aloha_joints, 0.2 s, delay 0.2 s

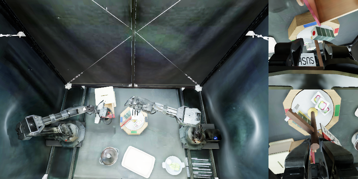R joints -15 21 -29 1 96 167, 116 -13 237, 0 1 -100, -100 2 0, 15. L joints 35 -24 54 -49 30 85, 118 171 156, 2 -70 -71, 97 -17 19, 38. Camera -206 -10 1247, 44 0 -90, 2 -100 1
[0.615, -0.423, 0.939, -0.850, 0.517, 1.490, 0.60, -0.262, 0.366, -0.501, 0.011, 1.678, 2.922, 0.24]

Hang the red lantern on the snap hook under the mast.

[0.692, -0.301, 0.753, -0.582, 0.792, 1.722, 0.58, -0.262, 0.366, -0.501, 0.011, 1.678, 2.922, 0.00]
